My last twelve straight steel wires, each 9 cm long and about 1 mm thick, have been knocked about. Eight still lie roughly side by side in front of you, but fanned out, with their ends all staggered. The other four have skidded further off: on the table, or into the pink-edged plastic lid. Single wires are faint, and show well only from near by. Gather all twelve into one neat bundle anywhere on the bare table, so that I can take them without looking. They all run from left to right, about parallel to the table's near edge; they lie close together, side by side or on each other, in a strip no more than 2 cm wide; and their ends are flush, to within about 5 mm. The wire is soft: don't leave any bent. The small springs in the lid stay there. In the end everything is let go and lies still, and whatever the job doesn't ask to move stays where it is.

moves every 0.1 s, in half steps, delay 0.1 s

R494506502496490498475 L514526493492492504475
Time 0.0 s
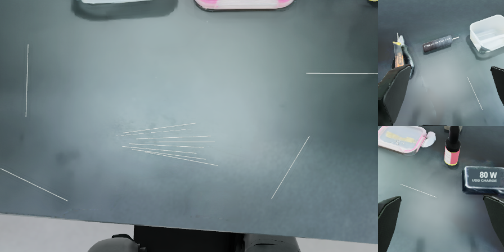C584 R569646275467559574592504538082e559633207 L432628291533562572593492464082e428623225

R490512505490482495475 L527552489484486507475
R486516509488474493485 L535570484480482509486
R484516509488472493500e540472506 L529574484483484511500
R488512507492482496500e534474498 L521546487486486509500
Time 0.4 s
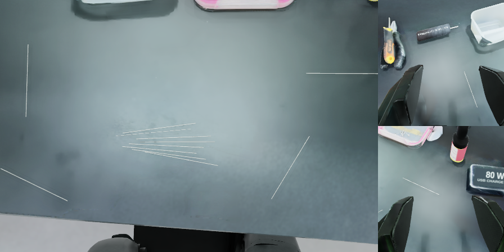C584 R568648276462564567588503547057e562631209 L437637289527568568595491471057e431626225

R484510505492482498500 L521544487485484511500e479482479
R482512509492480498500 L527550487481478511500e477480483
R484514509490474493500 L559566475474482499500e495498490
R482514509489472491500e531470518 L563570473476480499500
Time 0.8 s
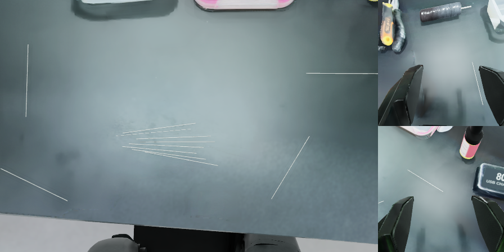C584 R566651277457570558582503557057e567627210 L439647287513576563598498482057e432628223

R484514509489474491500e533466518 L561570475476482499500
R482514509490474493500 L547572479476482503500
R480516509490474495500 L541572482476482505500
R484514509491474490500 L539572482476482505500e530520498
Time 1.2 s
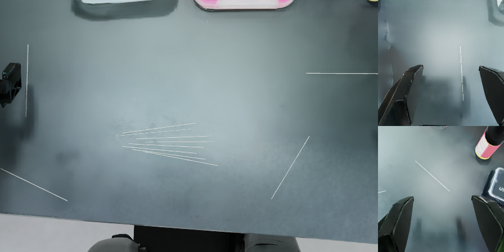C584 R563654278453576545572503570057e572622213 L448660283505585553600497495057e438633224

R485516511489470487500 L526544491486488503500e504502496
R485520511489466483500e518468541 L516520495494496500500
R485524513489462481500e516464545 L508504500
R480526509487462483500 L506500500
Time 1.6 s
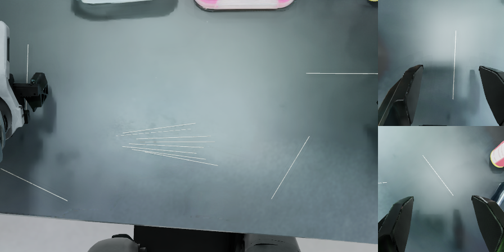C584 R560657280453583530557502582057e574619220 L452667282500589546600499502057e440635224

R477526511489462483500 Le476484497
R483524511491462478500 Le472480498
R487524511493462476500 L506500500
R487524511495462476500e492480544 L510500499
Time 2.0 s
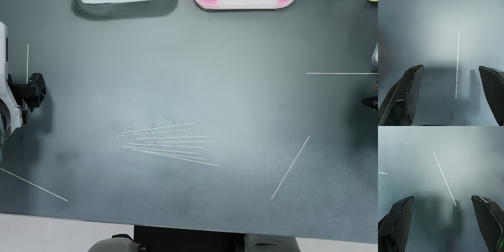C584 R555662282458590514536503593057e574616228 L451667281499589546600500502057e438633223

R487522511495464478500e492480540
R489518511497470482500 L496498500
R488514509497476488500 Le484488499
R496506508502486492500 Le484488499
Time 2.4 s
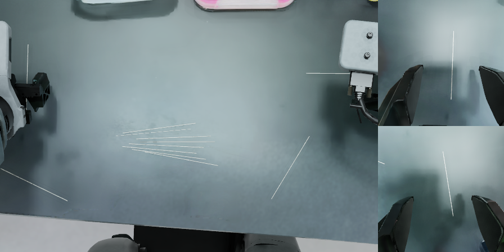C584 R552666283467594502516504599057e572614234 L452667282500589547600499502057e437633223

R497502512504488492500
R495500514504486492500e497484520
R493502516503484490500e495482524
R493502514501484490500
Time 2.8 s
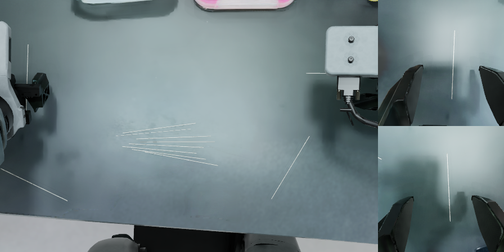C584 R551668283473596499506503600057e571613237 L452667282500589546600499502057e436632223

R493504510502488494500
R497498512504494496500
R501492512
R501488514
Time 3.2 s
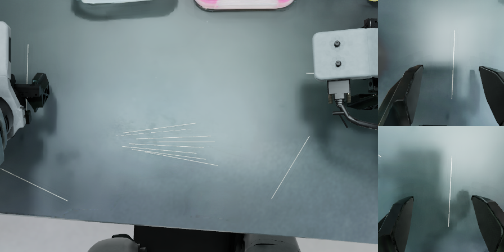C584 R550670283477597495499505600057e570612239 L452667282500589546600499502057e436631223

R499488514
R499488514
R499490512
R500492508
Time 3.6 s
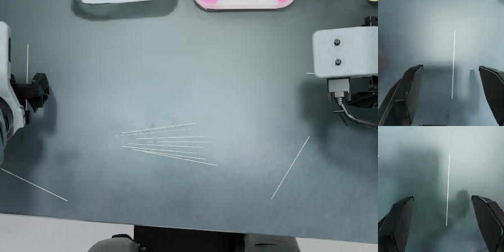C584 R550670284477597496499504600057e570612239 L452667282500589546600499502057e436631223

R500494506
R500496502
R498498502
hold
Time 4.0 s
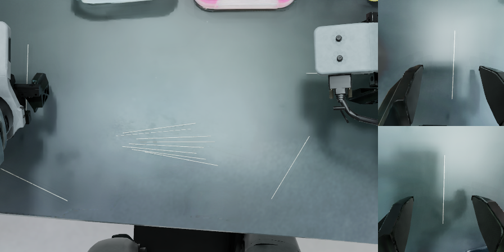C584 R550669285477597498500502600057e570612239 L452667282500589546600499502057e436631223

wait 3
R498514500498500500460 L504512502500502500460
R500526502498500500460 L506524506500502500460
R504536502498500500472 L504532508500502502472
R508538502500500498491 L506536508498502500491
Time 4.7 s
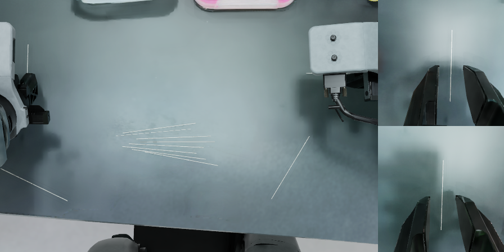C584 R549671285476597498499502600021e569613240 L453669282501589546600498500021e436632223

R506532502 L502530506
R508526500 L502524504
R508518498 L500514504
R506512498 L502510502
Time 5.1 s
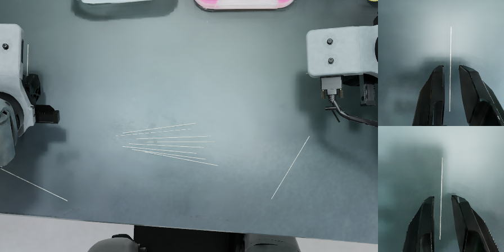C584 R550675286476597498498502600016e567615241 L454674283502589546600498500015e437632223

R504510496498502500485 L500508500500500502485
R504510496498502498485 L500508496498500502485
R504510492 L498508494
R503510490 L498508494
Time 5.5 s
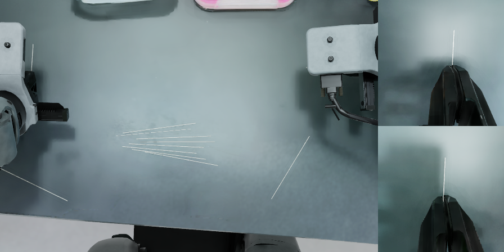C584 R549675287476597500498500600000e567615241 L454674283503588547600497499000e437632223

R505510490 L498508494
R504510492 L498508494
R504492492 L498488494
R504474492 L498470494
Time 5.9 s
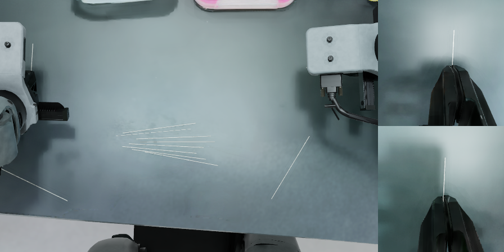C584 R550675287477597499498500600000e567614241 L454674283502588547600498500000e437633223

R473472479496502500500e518484491 L509466489
R439476475500504504500e512492491 L522466491
R426486468500506502500 L525474489
R422490466502506502500 L518482493
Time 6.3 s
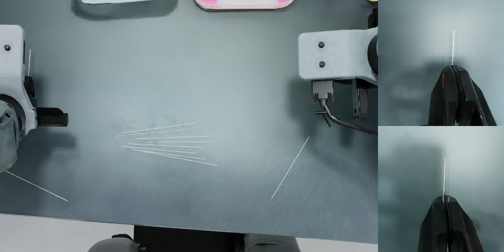C584 R546672283478597497501503600000e568613240 L455670281500589545600500500000e437633223

R424492466502508502500 L510488499
R428494468502508500500 L504494502
R428494468502508500500 L504494504
R428494468502508500500 L504494504
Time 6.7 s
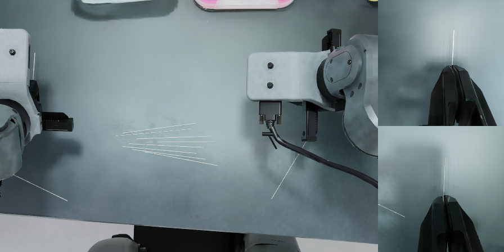C584 R532672277476597497506504600000e566617240 L456669280501589545600500500000e438633223

R428492470504506500500 L504494504
R430492472504506498500 L504494504
R430494470504508498500 L502496504
R432496470504508498500 L502498502
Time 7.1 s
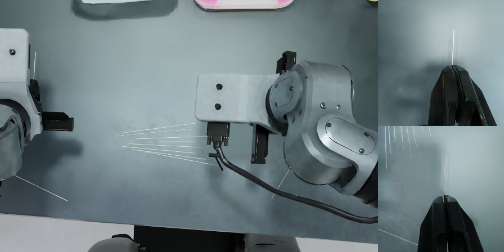C584 R519671271476597498510504599000e559621242 L456669280501589545600499500000e438633223

R434496469504508498500
R434496469504508498500
R438496471504508500500
R463498482504506498500
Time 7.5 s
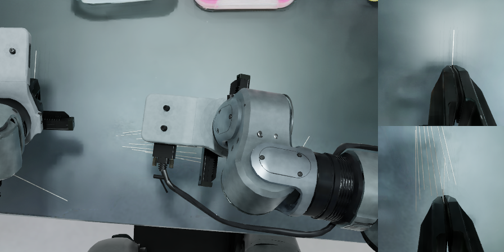C584 R506671265477597500514504599000e549625244 L457668280501589546600499499000e438633223

R469498488504504498500
R474500491504506496500
R470498494506504498500
R478500495506504498500
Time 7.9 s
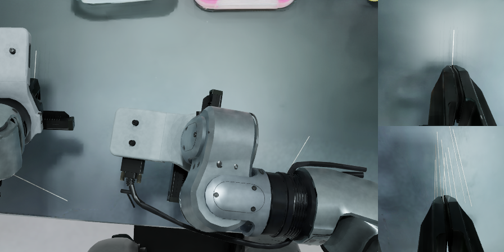C584 R499670261476597500517504598000e541629242 L457668280501589546600499499000e438633223

R482500493
R484502493500500502500
R488502495
R494502496
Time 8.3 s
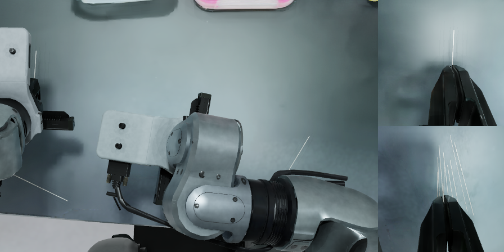C584 R496671261476597502518503598000e538630241 L457668280501589546600499500000e438633223

R496500498
R496498498
R496498498
hold
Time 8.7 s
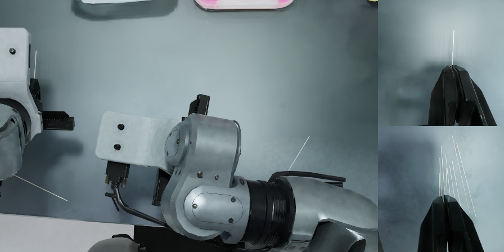C584 R496671260476597501518503598000e537630240 L457668280501589546600499500000e438633223

hold
hold
hold
R516500497500484500540 L512500493500516500500
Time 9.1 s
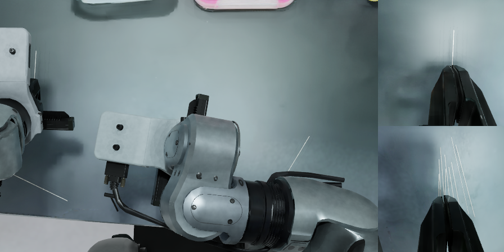C584 R496671260476597502518502598000e538630240 L457668280501589546600499500000e438633223

R534498496500468500540 L523500485500532500500
R542494494500456502534 L531502478500546502500
R536490492500452504515 L533502476500550502500
R538492494500454504500e566476504 L533502476500550502500e466468502
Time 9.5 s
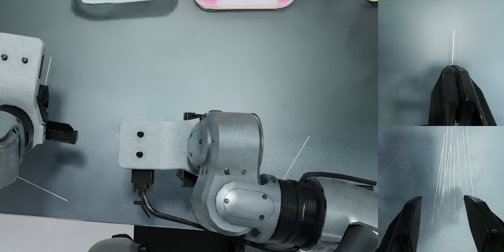C584 R503672260478598498502502600042e545630240 L461668278511589545598498482000e436631222

R536490494500452506500e564470507 L535502474498548502500e466466506
R533492488498452506500 L537504474498548500500
R534492490498452506500 L539502478500548498500
R536490494500454506500 L533502478502548500500
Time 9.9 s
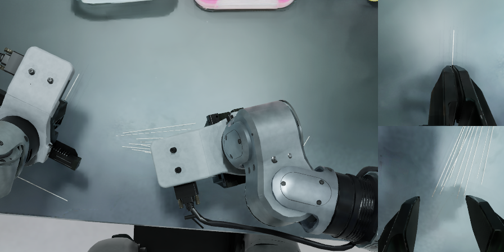C584 R511671259480598492475503597045e557625239 L466668274523589540589497454000e431626223

R536490494500454506500e552452503 L533502478502548500500
R536490494500454506500e548446505 L533502478500548502500
R538492490498452504500 L533500480500548502500
R535494486496452506500 L531502478500546502500
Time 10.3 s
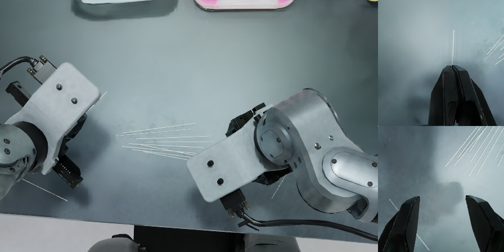C584 R519670259482598488450502587045e566618239 L473668270534588532572497430000e428622226

R542496496498456504500 L529504476500546502500
R544494500498456504500 L529504476500548502500
R544494502500458504500 L529504476500548502500
R546494502500458504500 L529504476500548502500
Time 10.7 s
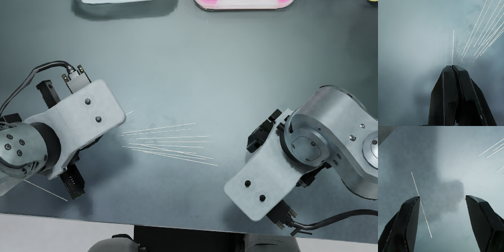C584 R527670257486597482428502569045e571612238 L479668266542588521549497413000e427618230

R546494500500458502500e516460503 L529504476500548502500
R530494500498472502500e508468508 L527504477500546502500
R514496499498488502500 L525506477500546502500
R502500496 L521506479500542502500
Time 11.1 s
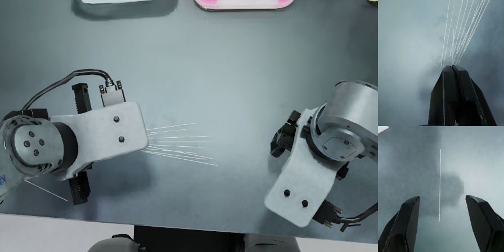C584 R533670257490597479414502551045e573606238 L485668262547588508522497402000e428616234

R502496504 L519506483500538502500
R502496506 L517504485500530502500
R502496506 L510504493500518502500
R502496504 L506504496500514502500
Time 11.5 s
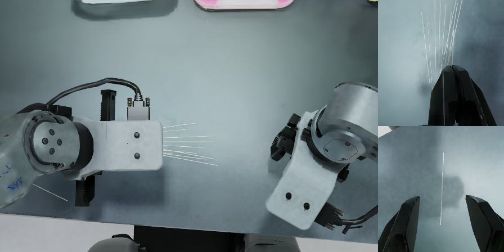C584 R533670256489597478414502551045e573606238 L489668259548588497500497400000e430616238

R500496506 L508502498502516502500
R500498504 L510500497502520502500
L510500495502520502500
L508502496502518502500
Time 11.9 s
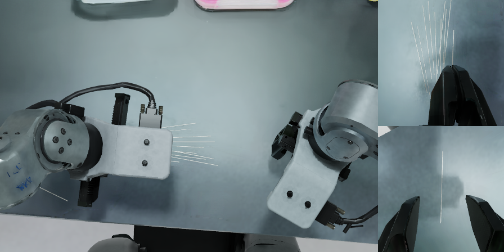C584 R533670257489597479414501552045e573606238 L491668257547588492489497401000e431616240

L504502500500510502500
Re500490506 L500502504
Re500490506 L498500506
R502502496 L498500506
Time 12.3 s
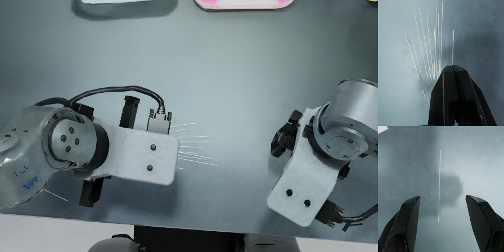C584 R533669258488597480414501551045e573605239 L492669256546588489483496401000e432616241

R502502496 L498500506
L498500506
L500498504
hold
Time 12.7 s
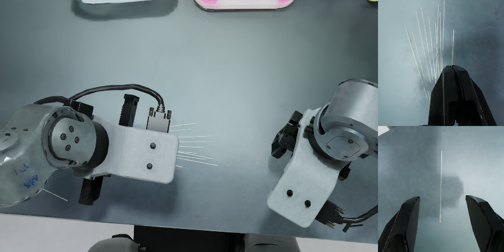C584 R533670257489597479414501552045e573605239 L492669257546588489483496401000e432616241

hold
hold
hold
R500510498500500500470 L506514504
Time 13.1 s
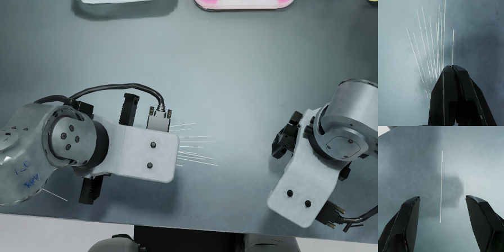C584 R533670257489597479414501552045e573605239 L492669257546588489483497401000e432616242

R498520496500500500470 L510526505
R498530494500500500482 L506528506
R498532492 L500522502
R498528494 L498512502
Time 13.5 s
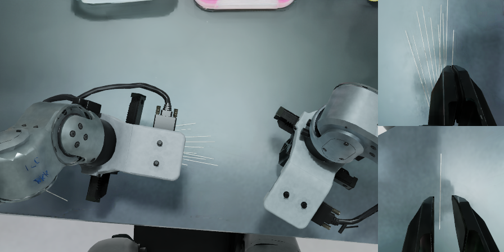C584 R532673256488597478415501552016e573606239 L493672257546588489483496402000e433618242

R500524496 L498506500
R502516498 L500504500502500498514
R502512498 L500504498502500498509
R500508498500498498485 L494490500500500500506
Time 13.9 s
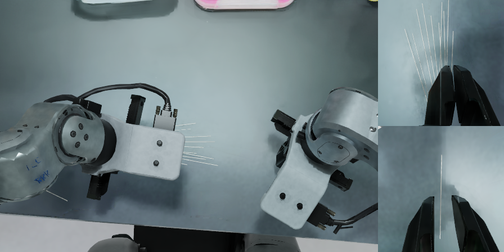C584 R532675256488597479415501552016e572608239 L493673257546588489483497402007e433618242

R502508498500500498485 L488476503
R506508494 L462474494500506508536
R508508492 L439482485503512512536
R508508492 L443490485503512510523
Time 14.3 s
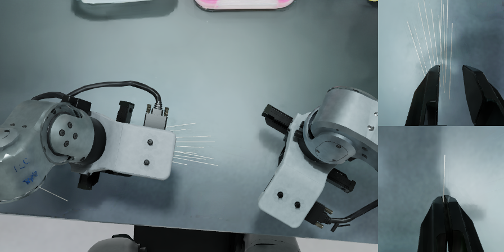C584 R531675257486597480414499551000e572608240 L489670258543590489482497402032e431615241

R508508492 L445494481505516510505
R508508492 L437496477503516514500
R508508492 L441496481503514512500
R508492492 L441496479503516512500
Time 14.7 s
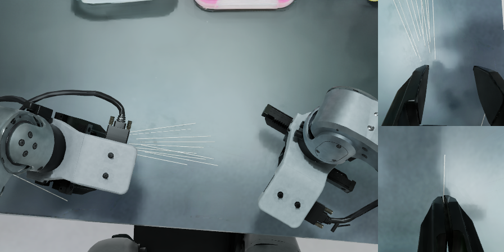C584 R531675257486597480414499551000e572608239 L477668255534593489475498403045e425607236

R508478492 L433498478505518514500
R506474492 L437498481505514514500
R466476502498512504500 L439500481505516512500
R443482515500526504500 L433500480505516512500
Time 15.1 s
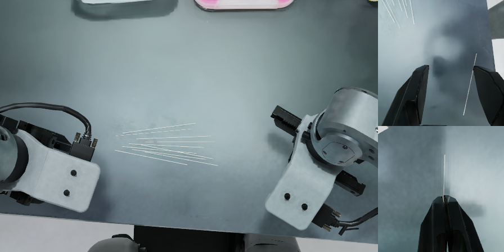C584 R533674256490597479416503554000e572607239 L466668253526596490467499406045e422600231

R443486517502526504500 L437500481503514512500
R439488519502532502500 L467500488500508506500
R429488524502540502500 L490502493
R417488526502546502500 L492504494
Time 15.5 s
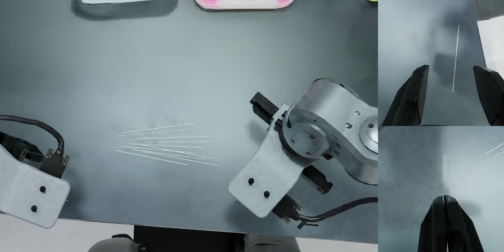C584 R524672259486597481427503568000e568611242 L458667251520597490460499408045e421595228

R422490530502548500500 L492504494
R424490530502548500500 L492504494
R422492532502550500500 L494504494
R455494526504534500500 L496502496
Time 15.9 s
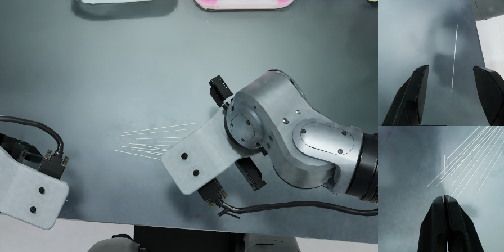C584 R509672262480597484447503585000e559617246 L457667250520597489460498408045e421595228

R461496526504530500500 L496500498
R461494528504530500500e457500518
R447494525504530500500e447502521
R473496515502520498500
